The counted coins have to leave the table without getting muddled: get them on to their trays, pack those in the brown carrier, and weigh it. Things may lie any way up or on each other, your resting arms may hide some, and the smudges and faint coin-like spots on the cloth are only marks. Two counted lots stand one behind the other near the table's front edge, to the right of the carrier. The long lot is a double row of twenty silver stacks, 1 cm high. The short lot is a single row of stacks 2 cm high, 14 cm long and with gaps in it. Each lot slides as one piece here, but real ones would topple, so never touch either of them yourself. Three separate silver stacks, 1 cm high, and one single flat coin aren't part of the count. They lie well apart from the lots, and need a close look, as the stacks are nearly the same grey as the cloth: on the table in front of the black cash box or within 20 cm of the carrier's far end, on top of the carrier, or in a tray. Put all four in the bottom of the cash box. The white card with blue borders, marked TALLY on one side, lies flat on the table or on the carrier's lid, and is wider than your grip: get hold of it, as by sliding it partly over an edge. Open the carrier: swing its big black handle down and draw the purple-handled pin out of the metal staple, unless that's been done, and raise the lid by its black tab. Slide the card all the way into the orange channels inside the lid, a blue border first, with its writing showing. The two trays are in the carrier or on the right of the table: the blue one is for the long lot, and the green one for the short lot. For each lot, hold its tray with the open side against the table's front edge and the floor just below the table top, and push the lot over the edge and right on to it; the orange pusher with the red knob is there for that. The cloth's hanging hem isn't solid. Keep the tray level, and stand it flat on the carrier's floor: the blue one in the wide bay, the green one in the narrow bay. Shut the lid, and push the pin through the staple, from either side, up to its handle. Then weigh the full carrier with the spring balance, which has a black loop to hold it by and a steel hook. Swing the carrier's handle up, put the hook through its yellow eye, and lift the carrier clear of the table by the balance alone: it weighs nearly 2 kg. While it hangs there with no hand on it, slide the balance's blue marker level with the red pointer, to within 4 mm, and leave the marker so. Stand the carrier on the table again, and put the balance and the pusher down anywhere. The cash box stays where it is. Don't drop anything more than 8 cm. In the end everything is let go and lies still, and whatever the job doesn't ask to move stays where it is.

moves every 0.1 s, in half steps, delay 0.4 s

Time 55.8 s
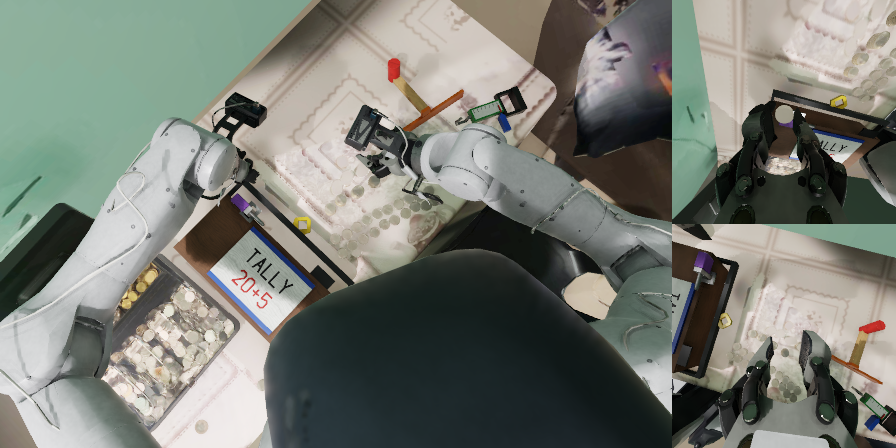C581 R510718323437571531544500590036e618675264 L453723313510598518590500455022e410649234

L482484480
L484484479
L483484481
L483484481
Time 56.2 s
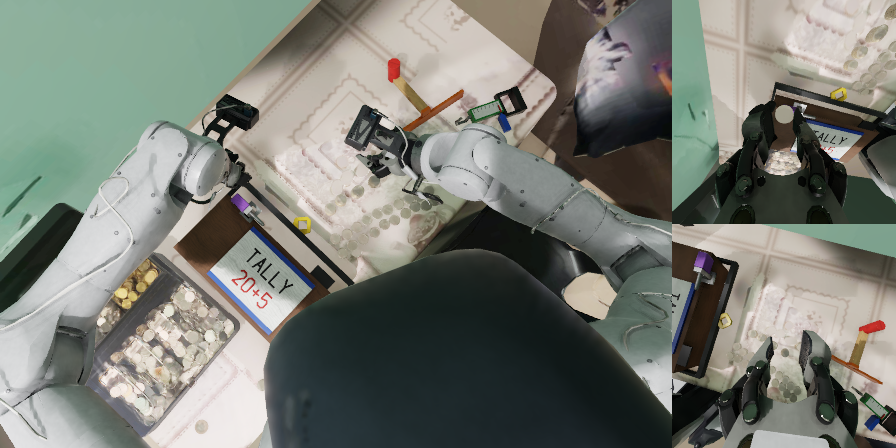C581 R510718323437571531544500590036e618675264 L450719310510598518590499456022e406645231

L485484482e483478483
L486488480e483476481
L482492479
L483496477
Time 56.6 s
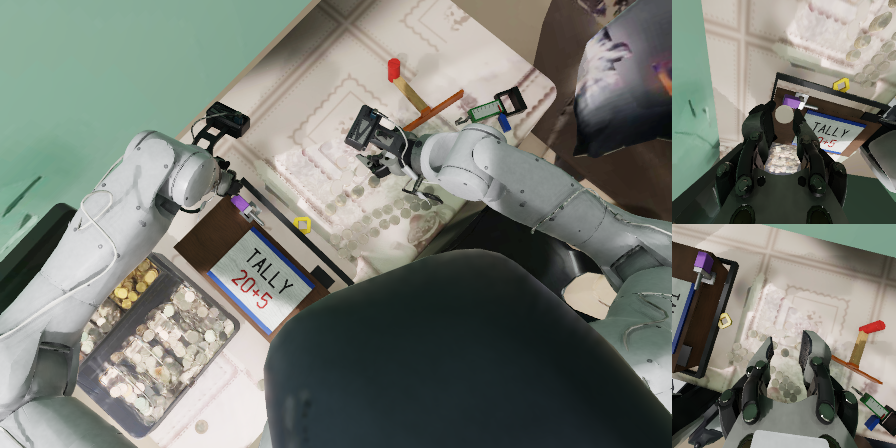C581 R510718323437571531544500590036e618675264 L447717306509598518590500456022e403643227

L484496475
L486498474
L484500473
L486500474
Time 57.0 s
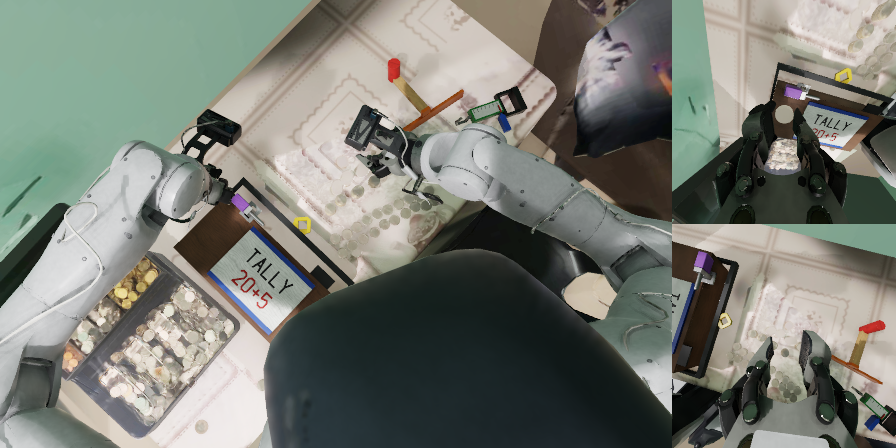C581 R510718323437571531544500590036e618675264 L444715301509598518590500456022e399640223

L486498476
L486500476
L486500476
L486502474
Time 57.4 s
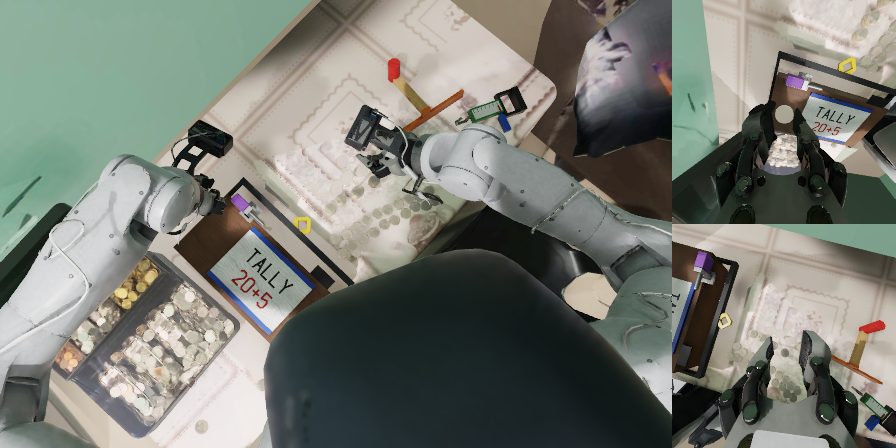C581 R510718323437571531544500590036e618675264 L441715296509598519590500456022e397639218

L486500474
L484502473e489484472
L484500473
L484498473
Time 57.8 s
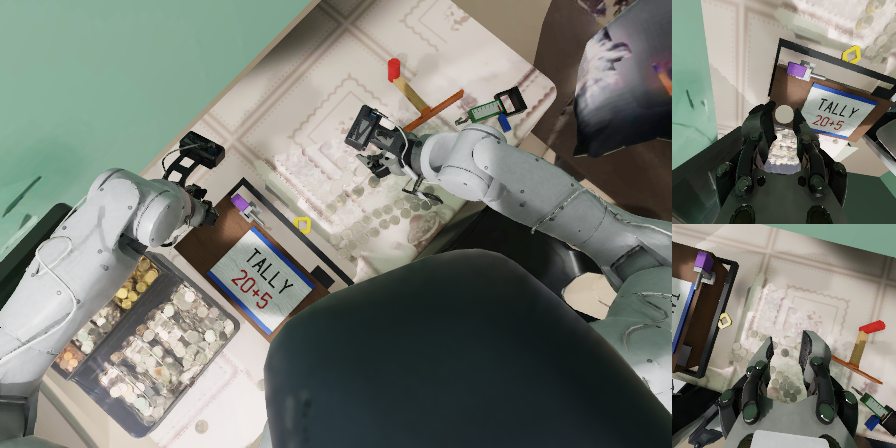C581 R510718323437571531544500590036e618675264 L438714292509598519590500456022e394638213

L485498477
L485500477
L486500476
L486502474
